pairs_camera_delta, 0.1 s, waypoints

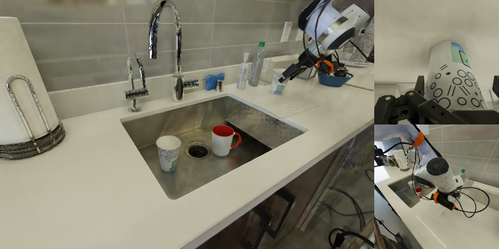R 478 -215 889, -34 51 79, -81 27 -52, 84. Camera 336, 2 -86 -52

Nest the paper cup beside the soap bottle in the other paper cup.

position x=-1 y=-3 z=+14 rotation rx=+0.7 ry=+0.2 rz=+0.1 grip=-1
